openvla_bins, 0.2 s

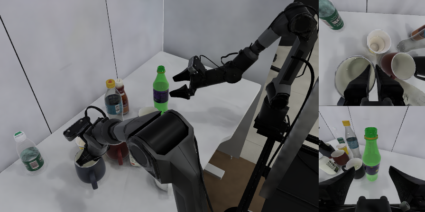R 59 -77 965, -90 19 38, 17 -66 74, 91. L -205 150 817, -26 39 88, 64 -61 46, 13. Camera 754, 0 -74 -67

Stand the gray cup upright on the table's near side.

128 128 128 128 128 128 233 128 128 128 128 128 127 0
